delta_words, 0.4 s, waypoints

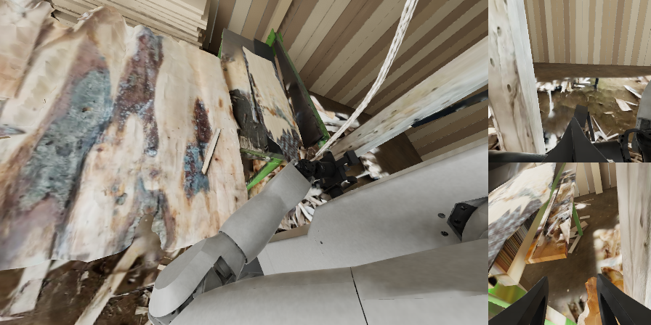R 650 546 376, -14 23 96, 96 28 8, 40. L 562 371 303, 98 -5 20, 20 3 -98, 0. Camera 885, 33 79 51, 92 -38 0

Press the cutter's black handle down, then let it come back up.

R right 0 tipaway 0 L down 67 near 4 tipnear 1 tipleft 2
